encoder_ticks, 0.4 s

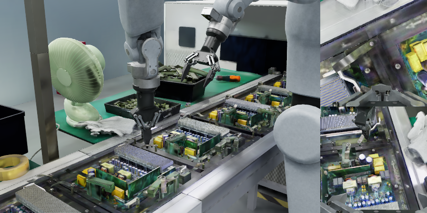R joints -132 -57 74 114 87 -19 -10, 396 17 158, 10 56 -82, 98 -18 1, 102. L joints 135 57 -52 -102 -137 32 -16, 403 233 14, 0 -1 -100, -42 -91 1, 0. Camera -253 948 449, 61 -73 -31, -76 -64 0
540,1399,2896,3341,3036,1832,1934,102,3582,2693,1457,890,485,2408,1862,0

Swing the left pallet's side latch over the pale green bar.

540,1399,2896,3341,3036,1832,1934,102,3544,2677,1514,810,500,2357,1853,0
